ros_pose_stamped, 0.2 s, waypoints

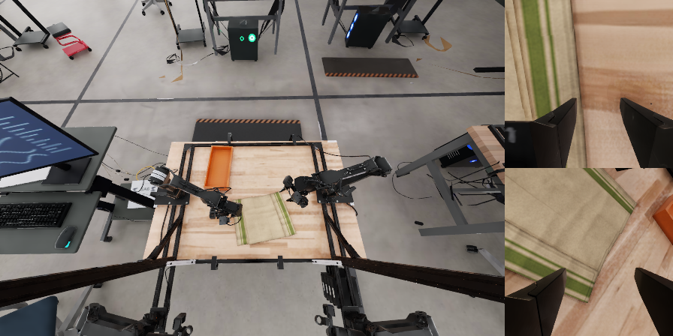R -47 -176 146, -8 66 -75, 67 59 45, 59. L -140 139 37, -23 -16 -96, -7 99 -15, 37. Camera -288 -9 1029, 42 1 -91, -1 -100 -2
right_pose: {position: {x: -0.0467, y: -0.1763, z: 0.1460}, orientation: {x: -0.321, y: -0.878, z: -0.316, w: 0.162}}
right_gripper: {position: 0.0589}
left_pose: {position: {x: -0.1403, y: 0.1394, z: 0.0370}, orientation: {x: 0.024, y: -0.989, z: 0.079, w: 0.118}}
left_gripper: {position: 0.0366}

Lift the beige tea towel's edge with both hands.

right_pose: {position: {x: -0.0530, y: -0.1730, z: 0.1400}, orientation: {x: -0.292, y: -0.898, z: -0.296, w: 0.146}}
right_gripper: {position: 0.0538}
left_pose: {position: {x: -0.1421, y: 0.1354, z: 0.0373}, orientation: {x: 0.034, y: -0.989, z: 0.080, w: 0.118}}
left_gripper: {position: 0.0356}
